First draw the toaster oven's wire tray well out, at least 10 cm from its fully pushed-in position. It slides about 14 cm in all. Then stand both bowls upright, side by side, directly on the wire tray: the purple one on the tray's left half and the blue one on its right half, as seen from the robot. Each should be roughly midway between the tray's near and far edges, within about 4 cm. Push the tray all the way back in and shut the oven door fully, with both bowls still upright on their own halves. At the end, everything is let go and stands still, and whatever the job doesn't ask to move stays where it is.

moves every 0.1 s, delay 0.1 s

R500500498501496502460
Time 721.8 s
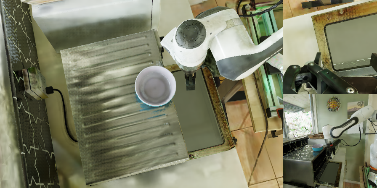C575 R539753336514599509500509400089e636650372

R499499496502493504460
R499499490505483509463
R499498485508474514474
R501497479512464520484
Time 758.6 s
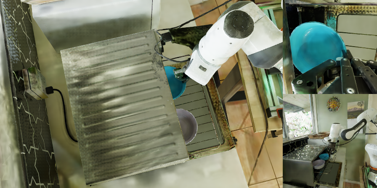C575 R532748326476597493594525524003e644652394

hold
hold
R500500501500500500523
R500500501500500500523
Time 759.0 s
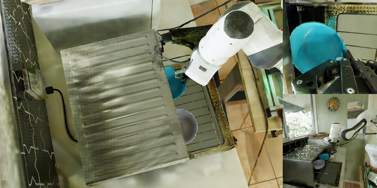C575 R532748326476597493594525524004e643652394

R501500501500500500521
R501500501500500500511
hold
hold
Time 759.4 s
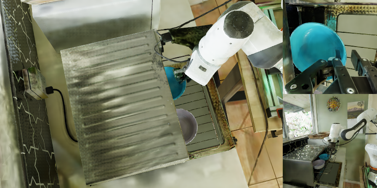C575 R532748326476597493594525524026e644652394

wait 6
R503492501
R506484502
R512476501499504501500
R518469500498507501500
R527475495493518502500
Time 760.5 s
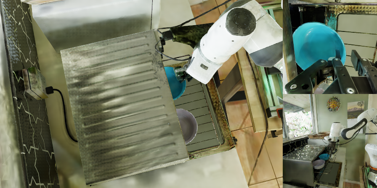C575 R533745326475597492594526523026e645652396

R532484491490528503500
R541495487485540503500
R547502485481547504500
R549505482479552506500
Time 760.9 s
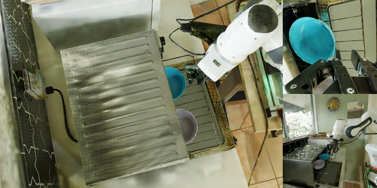C575 R541740322471595489596529494026e653654400

R550505483478555507500
R545512484476556507473
R539520485475556507473
R527534486474553506477
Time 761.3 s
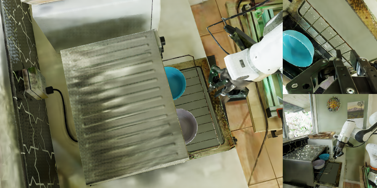C575 R555741313460591486577525441018e667657399

R517546487474550505487
R506546490478542504500
R499542492481535502500
R487529493487524501500
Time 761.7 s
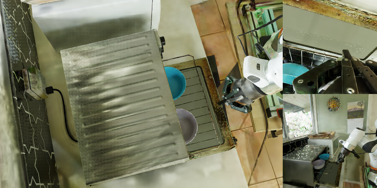C575 R562752307449585485541509409000e676658391

R478518492492515500500
R471510491496509500500
R467506489498506500500
R457504485499504501500
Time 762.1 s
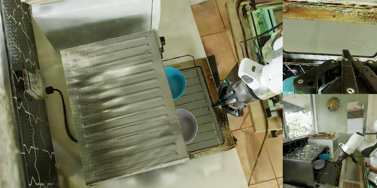C575 R557757306445583485527501404000e673656380

R449504482499502502500
R441504480499501503500
R435502478498501504500
R432501477497501504500
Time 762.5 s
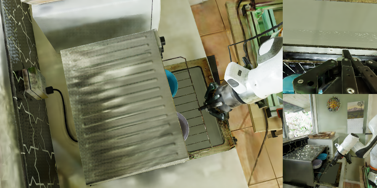C575 R545758304443581486525502403000e664653370

R431500476496501504500
R440498477496501503500
R449496479496501502500
R461494481496501501500
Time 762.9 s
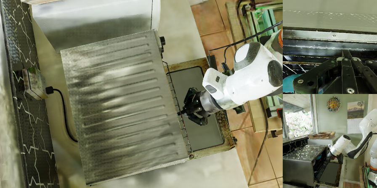C575 R528760300440579487525503403000e649652359

R469493483497501501500
R479492486497501501500
R485492488
R490492489
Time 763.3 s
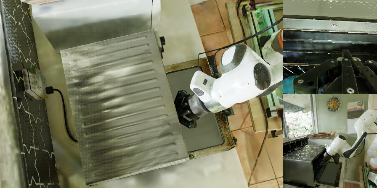C575 R521760298440579486525501403000e641653358

R492492490
R493492491
R493492492
R493492494
